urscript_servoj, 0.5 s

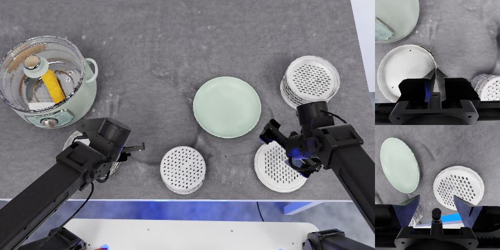R joints 9 77 48 -46 -15 47, 250 -218 74, 21 30 -93, -55 -75 -36, 86. L joints -30 74 45 -38 -16 -34, 263 207 71, 46 7 -89, 12 -99 -1, 2. Camera -1 -3 884, 37 2 -93, 0 -100 -2
servoj([0.1602, 1.3375, 0.8297, -0.8042, -0.2650, 0.8265]) # right
rq_move(4) # right
servoj([-0.5287, 1.2883, 0.7781, -0.6707, -0.2839, -0.5891]) # left
rq_move(248) # left

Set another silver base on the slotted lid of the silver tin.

servoj([0.0131, 1.4864, 1.0976, -0.9529, -0.2074, -0.1485]) # right
rq_move(1) # right
servoj([-0.5826, 1.2816, 0.9297, -0.8390, -0.2679, -0.5541]) # left
rq_move(255) # left
